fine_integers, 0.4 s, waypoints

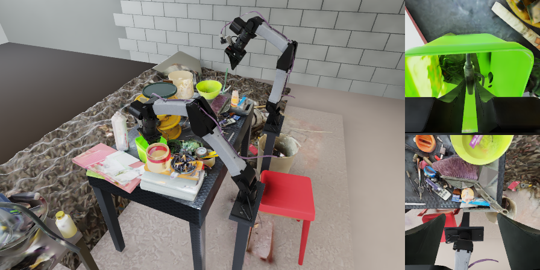R 274 -352 316, 50 -1 -87, 0 -100 1, 87. L 491 238 73, 28 -16 -95, -46 -89 1, 14. Camera -94 985 807, 32 -74 -58, -92 -39 -1
27445,-35171,31579,30284,-32,8065,8700,49076,23793,7327,29287,-7176,4823,1354

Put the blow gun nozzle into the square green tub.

27452,-35169,31595,30280,-33,8077,8700,49159,24494,4913,29569,-6818,4496,0
